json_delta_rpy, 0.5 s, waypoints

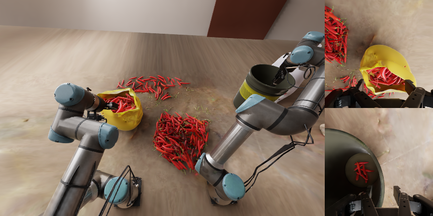R 587 -721 398, 3 -2 -100, -81 58 -3, 50. L 369 368 426, 49 1 -87, -2 100 0, 88. Camera -75 68 985, 62 -1 -79, -2 -100 0

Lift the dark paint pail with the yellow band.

{"right": {"position": {"x": 2.2, "y": -0.7, "z": -64.2}, "rotation": {"roll": 0.0, "pitch": -0.4, "yaw": 0.0}, "grip": 0.42}}
